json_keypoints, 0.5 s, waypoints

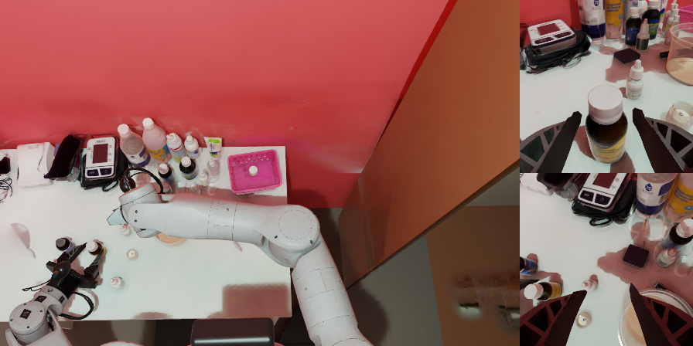R 415 284 186, 31 35 -88, 49 -85 -17, 48. L 336 425 58, 83 -33 -44, -38 -93 -1, 55. Camera 45 -37 1310, 38 -1 -92, -2 -100 1
{"right": {"points": [378.0, 242.0, 291.9, 398.5, 313.0, 191.5, 431.9, 255.3, 180.3]}, "left": {"points": [236.3, 465.0, 110.6, 322.2, 390.3, 57.3, 350.2, 459.4, 57.8]}}

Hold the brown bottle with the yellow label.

{"right": {"points": [373.0, 260.7, 287.4, 392.2, 332.0, 186.8, 427.3, 274.6, 175.9]}, "left": {"points": [231.9, 466.4, 72.4, 323.0, 388.7, 33.9, 351.3, 458.5, 33.8]}}
